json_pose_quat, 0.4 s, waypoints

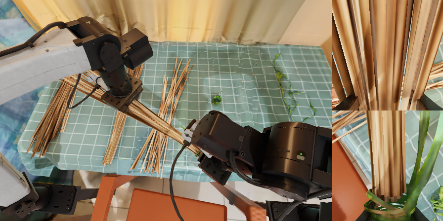R 140 -94 128, 17 24 -96, 83 -56 0, 29. L 285 141 128, 0 0 -100, 87 -49 0, 43. Camera 61 -6 564, 43 6 -90, 7 -100 -4
{"right": {"position": [0.140, -0.094, 0.128], "rotation": [0.069, -0.873, -0.464, -0.132], "gripper": 0.029}, "left": {"position": [0.285, 0.141, 0.128], "rotation": [0.002, -0.863, -0.505, -0.001], "gripper": 0.043}}

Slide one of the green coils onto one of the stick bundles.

{"right": {"position": [0.151, -0.079, 0.130], "rotation": [0.074, -0.871, -0.467, -0.137], "gripper": 0.000}, "left": {"position": [0.284, 0.140, 0.129], "rotation": [0.002, -0.864, -0.504, 0.002], "gripper": 0.000}}
